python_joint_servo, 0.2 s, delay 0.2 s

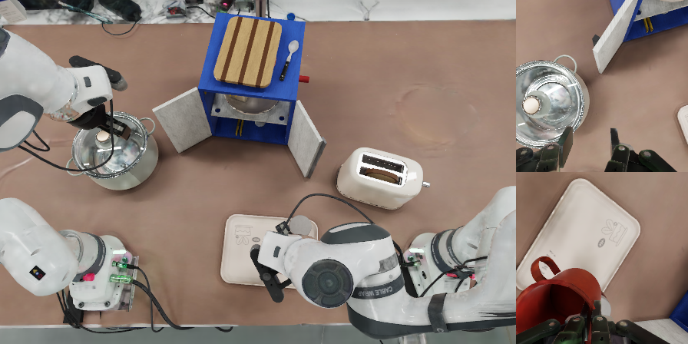R joints 61 -14 33 -139 -14 130 -14, 17 -52 241, 30 7 -95, 83 48 30, 4. L joints -42 -56 5 -153 7 108 -14, 264 363 372, 16 -7 -98, -41 -91 0, 40. Camera -89 23 1036, 35 0 -94, -1 -100 0
right.servo_j([1.066, -0.240, 0.575, -2.429, -0.252, 2.274, -0.251])
right.gripper.move(0.004)
left.servo_j([-0.726, -0.972, 0.084, -2.668, 0.126, 1.887, -0.247])
left.gripper.move(0.040)

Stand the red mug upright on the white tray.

right.servo_j([1.068, -0.137, 0.553, -2.488, -0.117, 2.380, -0.331])
right.gripper.move(0.000)
